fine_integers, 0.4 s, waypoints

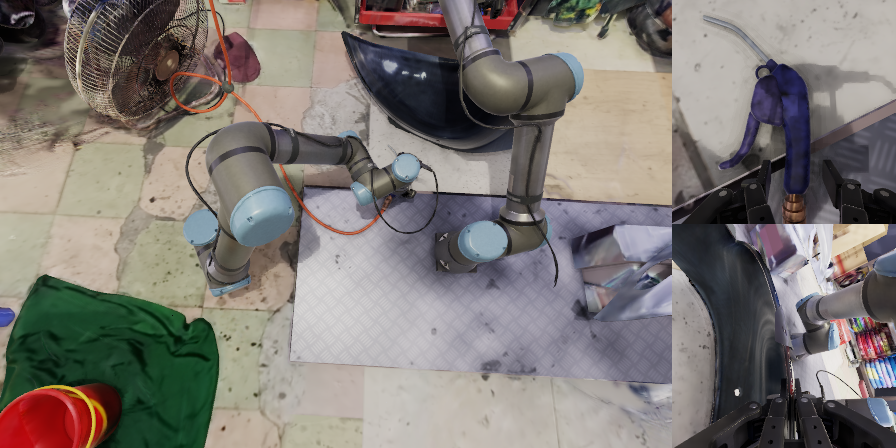R 527 -378 300, -85 -22 -47, -52 26 81, 7. L 220 -189 32, 18 -10 -98, -44 -90 1, 54. Camera -200 5 1067, 26 2 -96, 5 -100 0
52722,-37804,30020,13843,-15972,-5649,662,21962,-18905,3231,29954,-6900,3101,5431

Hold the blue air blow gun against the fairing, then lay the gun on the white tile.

49416,-37368,37281,14768,-14890,-4823,12,21963,-18901,3227,29948,-6920,3105,5387
